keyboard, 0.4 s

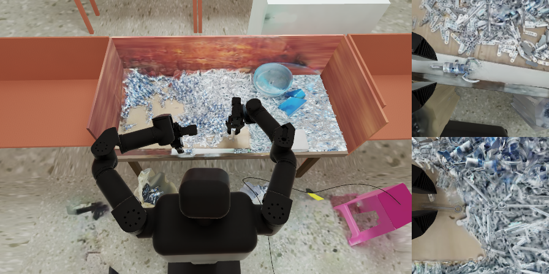R 174 1196 726, 1 100 7, 100 -1 -8, 22. L -124 1192 613, 17 99 3, 15 0 -99, 30. Camera 1251, 1 87 50, 100 -1 0

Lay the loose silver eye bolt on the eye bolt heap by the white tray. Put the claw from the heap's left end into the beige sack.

R> d8 f6 w3 k1 e4 x1 L> d4 f4 w6 e1
